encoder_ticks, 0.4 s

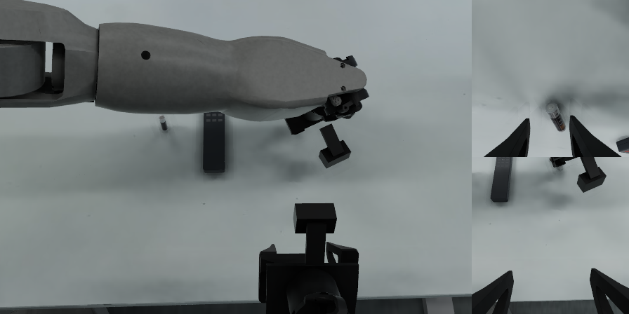R joints -48 -59 74 106 -55 -34 11, 558 -131 155, 36 57 -74, 84 -55 -1, 69. L joints 55 5 -65 -35 -54 26 81, 732 90 23, 5 37 -93, -99 13 0, 35. Camera 404 -213 805, 22 34 -91, 83 -55 0
1502,1377,2885,3256,1419,1663,2179,69,2673,2104,1306,1645,1434,2341,2968,35

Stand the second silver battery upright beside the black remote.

1502,1377,2885,3256,1419,1663,2179,70,2666,2106,1307,1654,1436,2331,2956,36
